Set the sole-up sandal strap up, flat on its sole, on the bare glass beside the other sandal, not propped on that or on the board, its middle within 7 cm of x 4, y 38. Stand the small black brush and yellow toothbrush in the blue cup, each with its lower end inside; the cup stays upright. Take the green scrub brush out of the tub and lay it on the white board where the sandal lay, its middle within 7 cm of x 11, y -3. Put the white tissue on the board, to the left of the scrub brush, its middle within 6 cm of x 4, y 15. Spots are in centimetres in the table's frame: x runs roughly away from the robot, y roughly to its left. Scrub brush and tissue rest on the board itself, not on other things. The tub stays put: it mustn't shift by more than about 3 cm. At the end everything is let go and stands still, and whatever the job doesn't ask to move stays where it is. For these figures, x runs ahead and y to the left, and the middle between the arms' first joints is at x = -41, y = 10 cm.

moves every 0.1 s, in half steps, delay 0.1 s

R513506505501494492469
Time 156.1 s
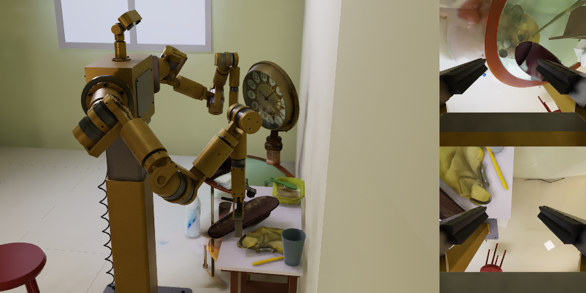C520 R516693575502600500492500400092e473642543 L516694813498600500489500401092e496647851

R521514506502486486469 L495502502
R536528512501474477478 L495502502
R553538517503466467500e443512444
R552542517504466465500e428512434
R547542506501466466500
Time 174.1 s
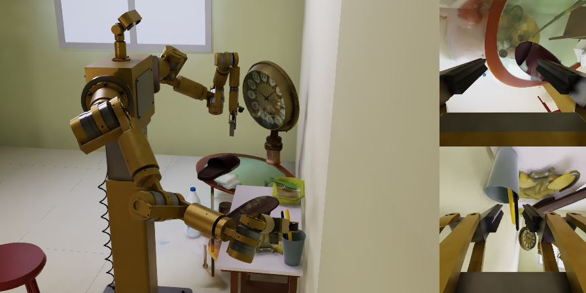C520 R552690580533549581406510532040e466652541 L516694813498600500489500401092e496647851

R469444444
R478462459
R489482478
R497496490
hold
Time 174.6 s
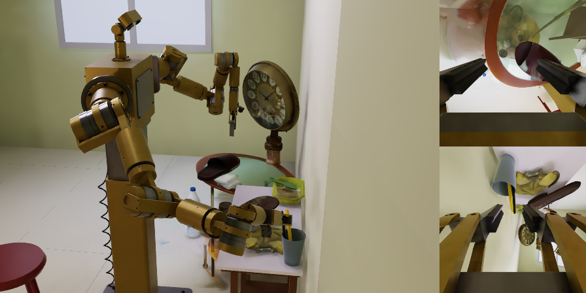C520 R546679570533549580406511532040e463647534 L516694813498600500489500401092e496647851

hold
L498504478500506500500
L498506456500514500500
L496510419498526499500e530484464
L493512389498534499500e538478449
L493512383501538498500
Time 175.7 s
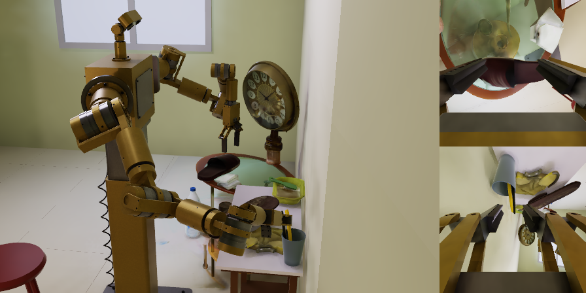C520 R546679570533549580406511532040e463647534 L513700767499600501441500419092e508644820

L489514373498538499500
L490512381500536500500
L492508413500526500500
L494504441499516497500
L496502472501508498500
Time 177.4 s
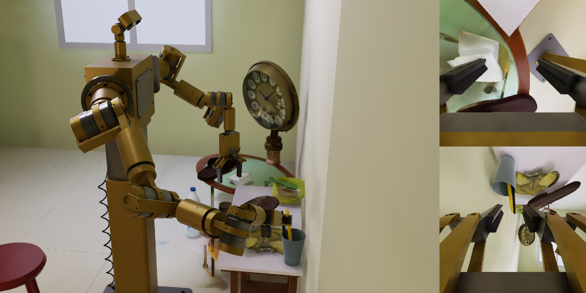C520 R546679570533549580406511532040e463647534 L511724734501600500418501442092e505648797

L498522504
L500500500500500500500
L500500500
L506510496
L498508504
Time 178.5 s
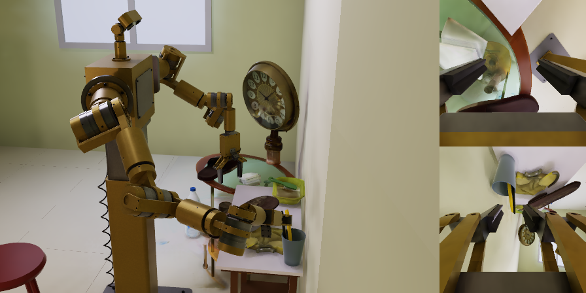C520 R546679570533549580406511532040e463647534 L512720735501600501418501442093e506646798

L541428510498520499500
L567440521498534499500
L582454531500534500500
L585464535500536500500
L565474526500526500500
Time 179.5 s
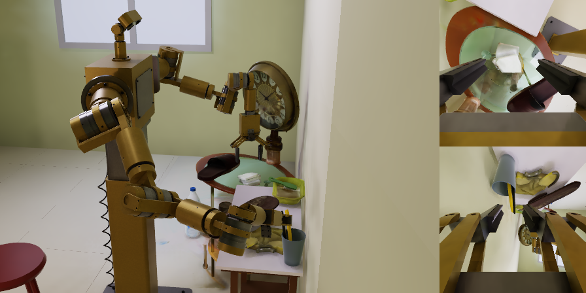C520 R546679570533549580406511532040e463647534 L533704742500600500403500478093e513633802

hold
L502522501
L504544502
L502568505
L502580505
L499576508
L496568505
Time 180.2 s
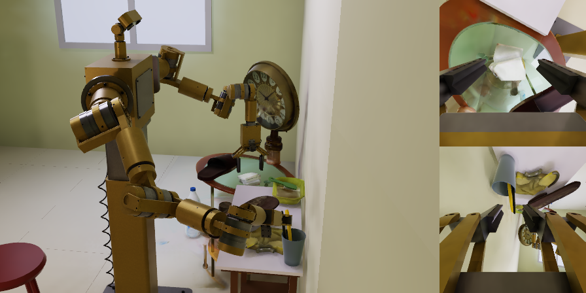C520 R546679570533549580406511532040e463647534 L534718742501600499403500478093e511638804

L495554502
L497542503
L497522503
L497506503
hold
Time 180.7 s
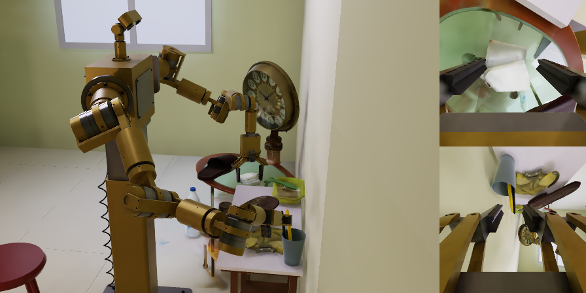C520 R546679570533549580406511532040e463647534 L534728743500600500403500477093e509643804

hold
L500500500500502500460
L500500500500502500460
L500500500500500500460
L500500500500500500479
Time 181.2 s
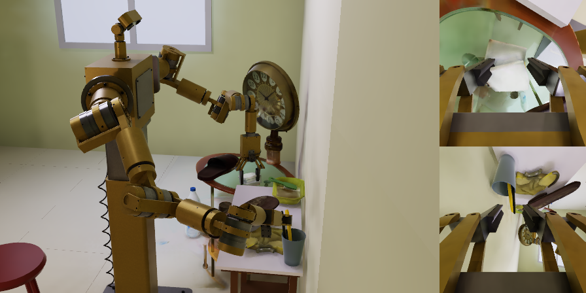C520 R546679570533549580406511532040e463647534 L534728743500600499402500478058e509643804

L500502500500500500487
L498502499500500500487
L498500499500500500487
L500480494500498500490
L499458487500496500490
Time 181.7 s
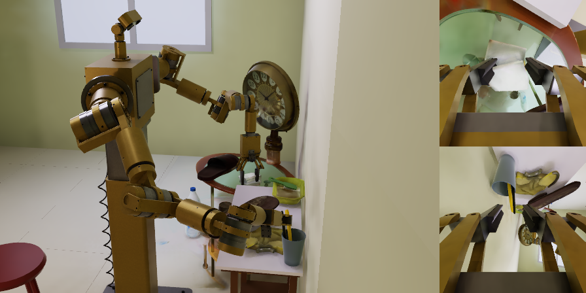C520 R546679570533549580406511532040e463647534 L534727743500600500403500477055e509641803

L501432472500490500490
L501418461498486499490
L503430430496466498490
L500448405497446501490
L494472381497432503490
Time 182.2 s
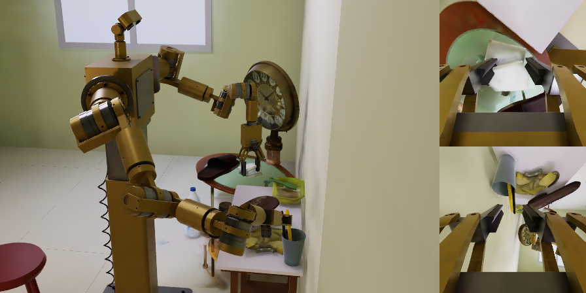C520 R546679570533549580406511532040e463647534 L534712733500600500411500454055e510634794

L494490366495420502490
L490506386495436502490
L489516405497454501490
L492534441500476500490
L492546467
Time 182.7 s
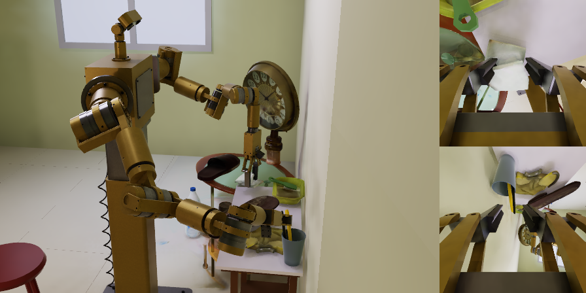C520 R546679570533549580406511532040e463647534 L533713703500600495453495412055e502628768

L493542484
L496532494
L496516498e502498501
L497504501e507494505
hold
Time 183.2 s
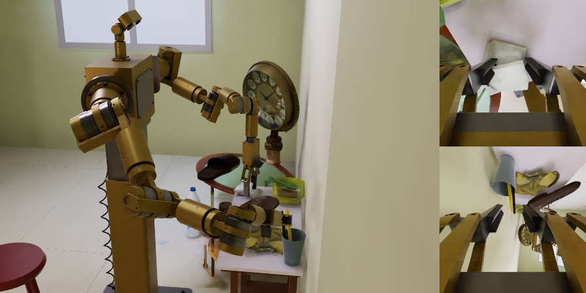C520 R546679570533549580406511532040e463647534 L532720701500600495453495412054e499628764

hold
hold
hold
L500496500500500500517
L500494500500500500517
L500496500500500500513
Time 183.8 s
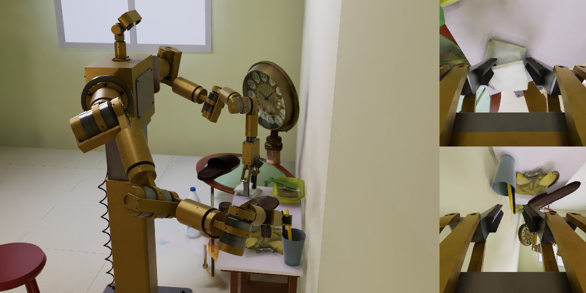C520 R546679570533549580406511532040e463647534 L532720701500600495453495412062e499628764

hold
hold
hold
L500480500
L500462500
L500436494496498498500
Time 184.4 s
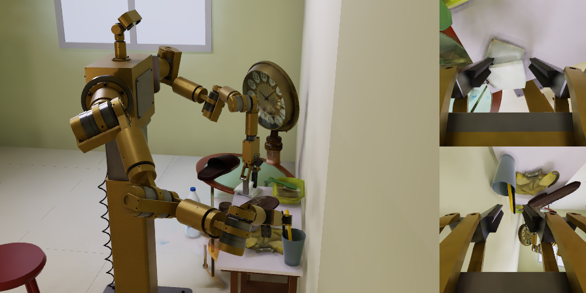C520 R546679570533549580406511532040e463647534 L532717702500600496453496412069e501628767

L496416488492496499500
L479434457473486493500
L458458429455474488500
L442484425449474488500e517586597
L433500421446472489500e489600580
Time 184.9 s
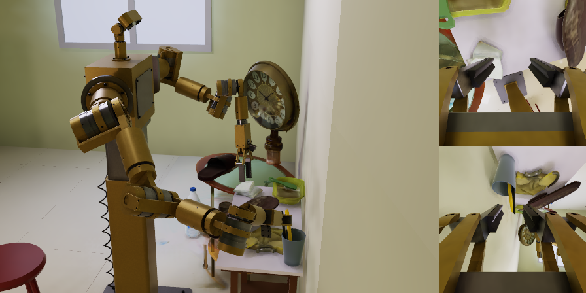C520 R546679570533549580406511532040e463647534 L524700686511593466469471409069e504636779

L435508426449470488500
L429510424448470490500
L423510419446472489500
L420514420448472490500
L420518426454474492500
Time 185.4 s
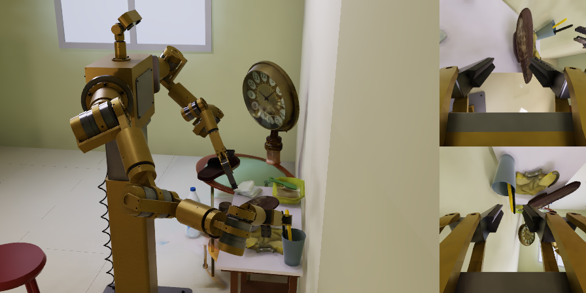C520 R546679570533549580406511532040e463647534 L514698666537565434487433427069e491662790

L421518429457476493500
L443516449469482496500
L457518467482490497500
L480508485492494499500
L493506497
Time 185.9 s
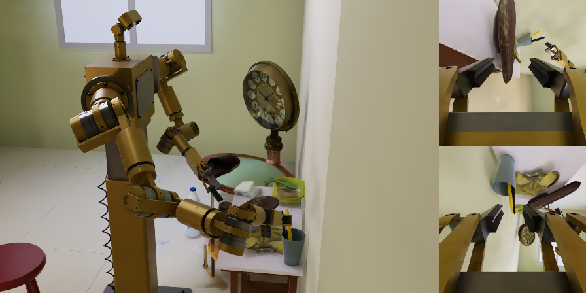C520 R546679570533549580406511532040e463647534 L501700653553540425494414449069e465679788

hold
hold
hold
L508510490500504500481
L517520479500506500481
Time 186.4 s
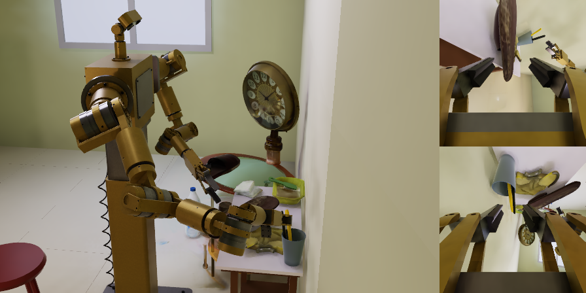C520 R546679570533549580406511532040e463647534 L499700650552540424493414450063e464679787

L530536473501504498488
L536546469501504498500
L533546472
L527542476
L519526473
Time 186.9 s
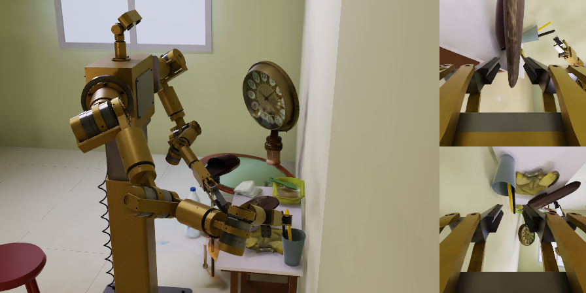C520 R546679570533549580406511532040e463647534 L507711644550540423492414450048e467677785

L518514471
L515504469
L512502470
L507500483e488498487
L502498494e490504498
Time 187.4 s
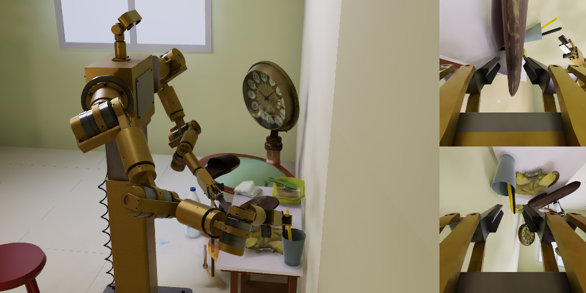C520 R546679570533549580406511532040e463647534 L511714637550540423491414449048e467674779

hold
hold
hold
L500500500500500500460
L500500500500500500460
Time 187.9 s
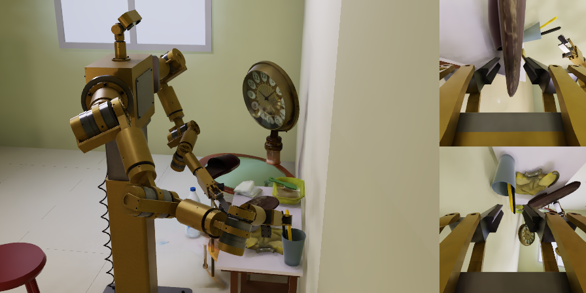C520 R546679570533549580406511532040e463647534 L511714637550540423491414450042e466674778

L500500500500500500465
L500500500500500500485
L499500502500500500494
L499500502500500500495
hold
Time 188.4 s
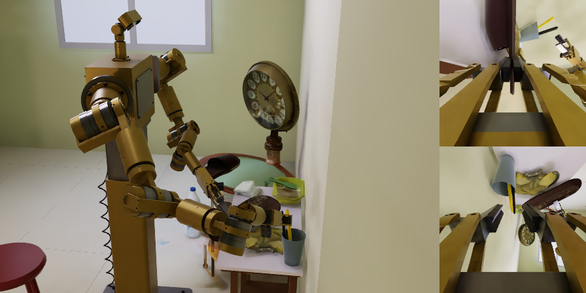C520 R546679570533549580406511532040e463647534 L510712636550539422491413451005e466674778

hold
hold
L500480504503504497497
L499460508506506491497
L505432519509510482497
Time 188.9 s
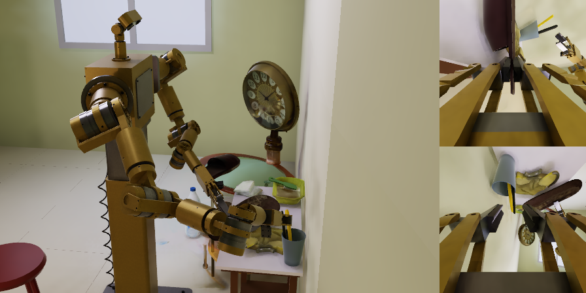C520 R546679570533549580406511532040e463647534 L510710637549541423488415448004e471673781

L509416532515516474497
L530418553524526462497
L552430575532534453497
L565438585534538447497
L573442590536540443497
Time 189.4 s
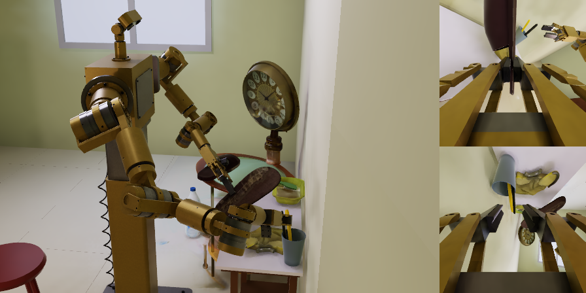C520 R546679570533549580406511532040e463647534 L515694650544543421449439439004e488664791

L578444594537538440497
L576446595536540437497
L563456588535540430497
L557466588533536425497
L541480579533536425497
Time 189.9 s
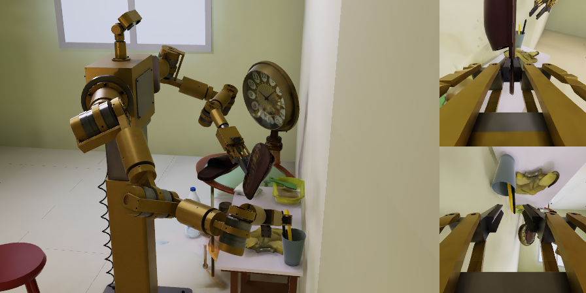C520 R546679570533549580406511532040e463647534 L531682675540546420408515463005e511637817

L533488574531534424497
L532496580531534424497e489488586
L530502586531536424497e479494599
L535518600528530436497
L540528613530524443497
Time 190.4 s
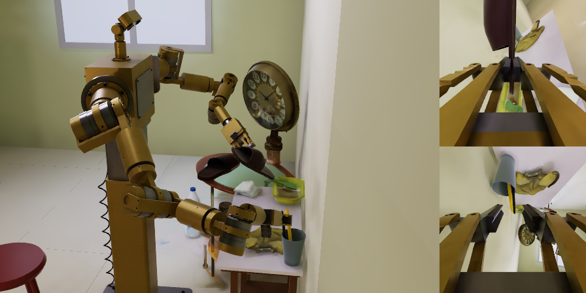C520 R546679570533549580406511532040e463647534 L537681693542539418434575503004e510629836

L543530619527516450497
L539534617524512456497e440504601
L533534621520506467497e430508597
L526534623515500478497
L519530624510492487497
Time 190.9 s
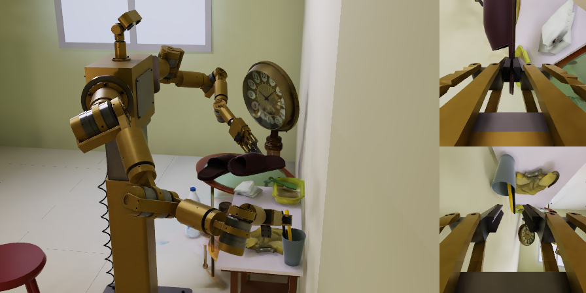C520 R546679570533549580406511532040e463647534 L545688722546539420473592529004e497628862

L512528626506484496497
L504530623505482498497
L504534623504480500497
L501556610507478503497
L499574599508474507497
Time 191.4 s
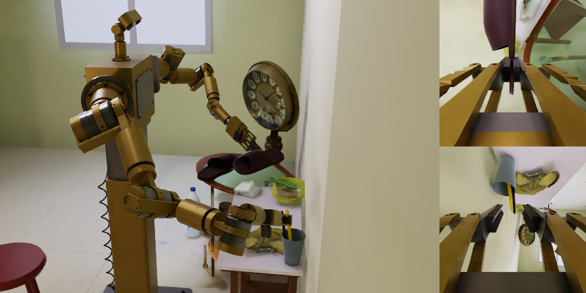C520 R546679570533549580406511532040e463647534 L548697757561540432474592531004e480626878

L494574569505478509497e481522503
L493570543506484507497e491530496
L490562524503490508497
L489546511500496504497
L498534506
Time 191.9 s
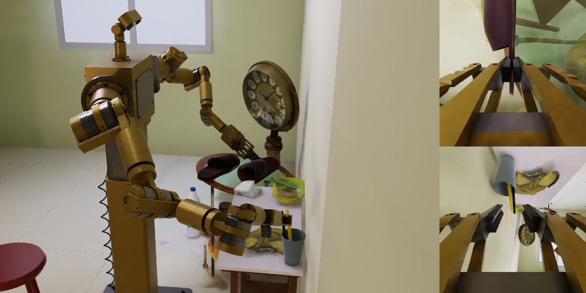C520 R546679570533549580406511532040e463647534 L548713769567547443465588531004e476629879

L497536501
L498520499
L498504499
hold
hold
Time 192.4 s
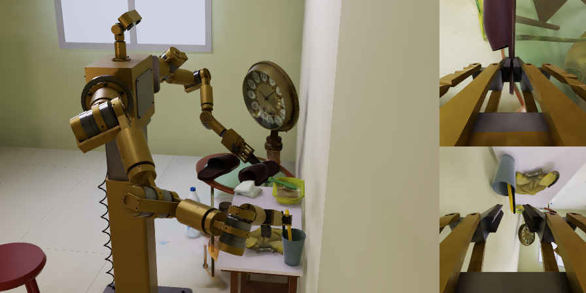C520 R546679570533549580406511532040e463647534 L548717770568546443465589530004e477632878

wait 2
L499498497499500502532
L500498500500500500532
L500498500500500500524
L497502501499500502505
L496510505503500503500
L491520507506500507500
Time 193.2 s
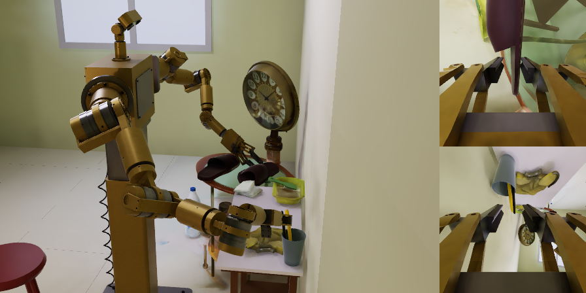C520 R546679570533549580406511532040e463647534 L547718770567547443464588530035e477631878

L479512515507502509500
L468504526509504510500
L468490532508508507500
L468478532506510507500
L476470531505508504500
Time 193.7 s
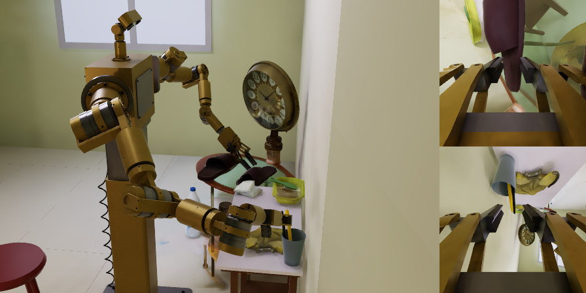C520 R546679570533549580406511532040e463647534 L538720775559557443458582540035e473625882

L484464524503508503500
L494478515
L505492509
hold
hold
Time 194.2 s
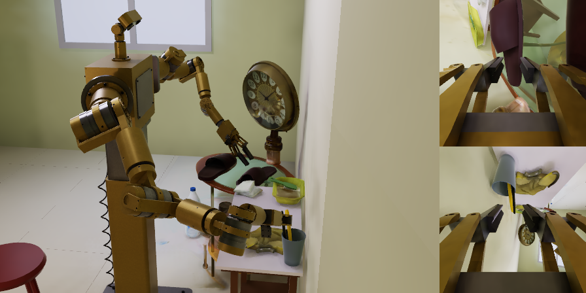C520 R546679570533549580406511532040e463647534 L536715778556559442459581542035e468618886

hold
L512488487490494504521
L523478475481488510521
L545458458466476519512
L558442437453468526500
L557442413455472531500
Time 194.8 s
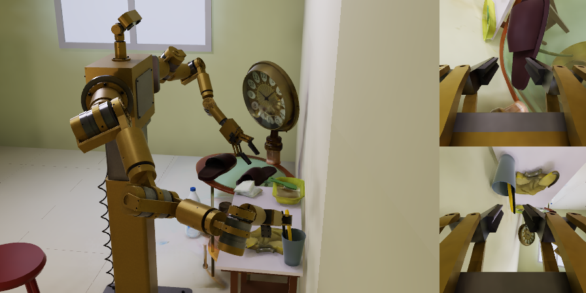C520 R546679570533549580406511532040e463647534 L543709772558553439444581518055e471620884

L548448397459476537500
L534454380466482540500
L520464370475490541500
L515462366476492542500e590506422
L516460364476492542500e587496414
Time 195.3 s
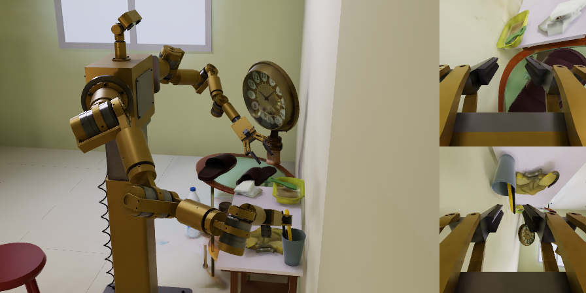C520 R546679570533549580406511532040e463647534 L553700746551555434417553482055e488626871

L509466366474474548500
L511468373478456549500
L492474397487444542500
L484480427495436535500
L472486446499436530500e545516324
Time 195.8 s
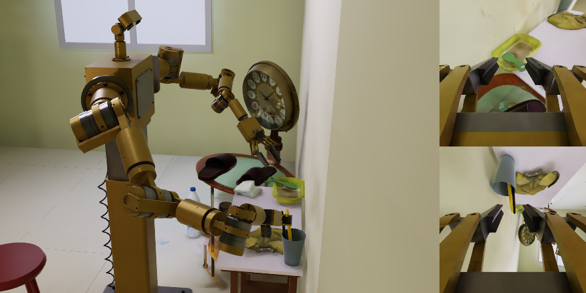C520 R546679570533549580406511532040e463647534 L558694719554567449427507432055e510626836

L472490463505436526500e528508315
L469494464505440524500
L473492465507446520500
L483490474503462514500
L487492478501476509500
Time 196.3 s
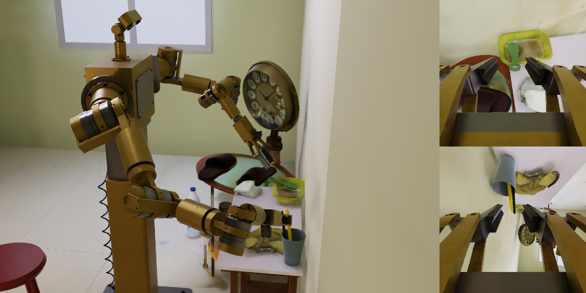C520 R546679570533549580406511532040e463647534 L554694715557580482470500405055e515624799

L494496489500488504500
L499496493
hold
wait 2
L503520499500504500500
L506540500500508500500
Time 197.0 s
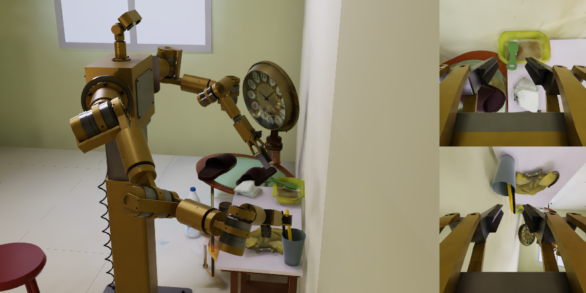C520 R546679570533549580406511532040e463647534 L553693713556581487478500403055e514623792

L509558504502508501500
L514566503500506500500
L510554502
L507542505
L504520502
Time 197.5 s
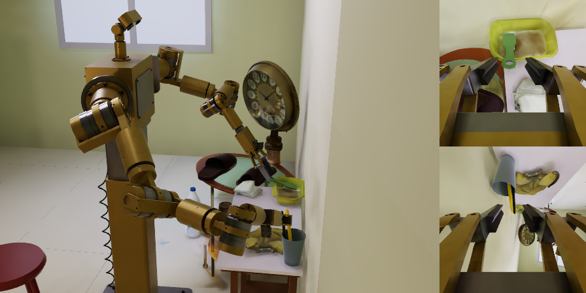C520 R546679570533549580406511532040e463647534 L555706712556581483472499404055e513629795

L501506503
hold
hold
L500500500500500500460
L500500500500500500460
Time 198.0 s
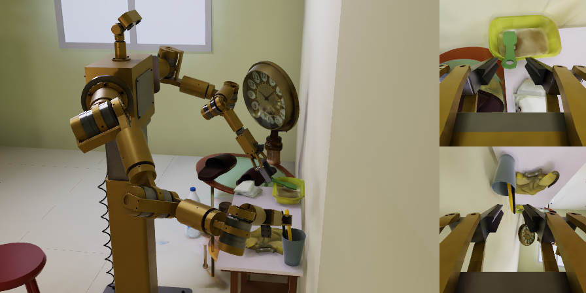C520 R546679570533549580406511532040e463647534 L556708713556581483472499404048e512630795

L500502500502500501468
L500500500502500501484
L498498499500500500484
L500502500500500500484
L497480501
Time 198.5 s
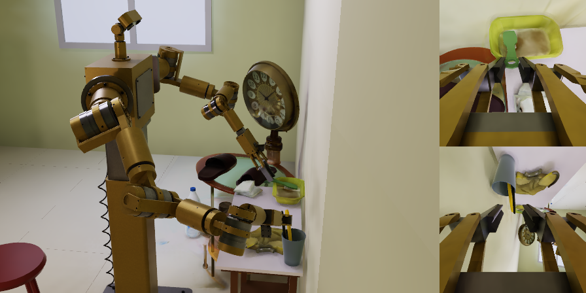C520 R546679570533549580406511532040e463647534 L556708713556582484472500404026e513630795

L495456502
L487436484497506497490
L480422470494510493490
L467454428493518491490
L456488389490524487490
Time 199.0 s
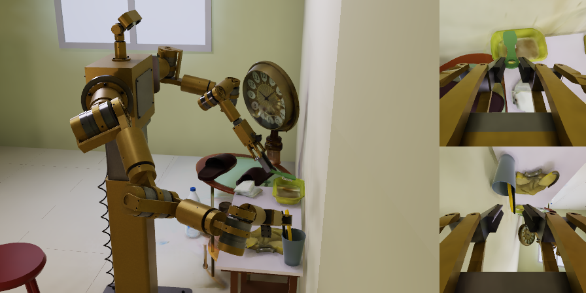C520 R546679570533549580406511532040e463647534 L553695709557579479468499405026e513626793

L446508379491528485490
L445514381493528486490
L450526394494522489490e468540450
L455534404493518491490e465544453
L458552418496516494490
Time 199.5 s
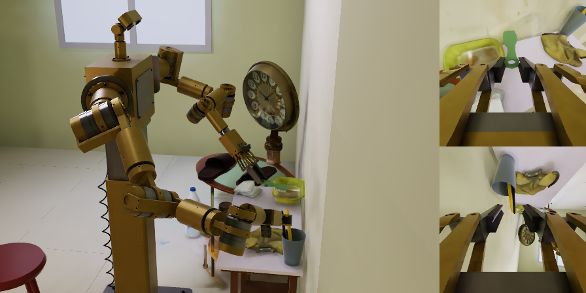C520 R546679570533549580406511532040e463647534 L540698676560568458446496416026e507632780

L466560430498512495490
L473556448497508497490
L476550462499506497490
L487544478
L491538485500502500490
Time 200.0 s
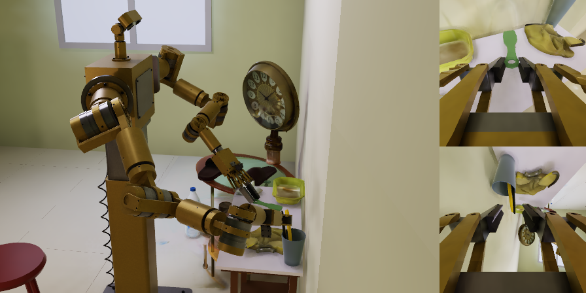C520 R546679570533549580406511532040e463647534 L534711663559565453440497420026e500640773

L494536493
L497536501
L499520502
L499506502
hold
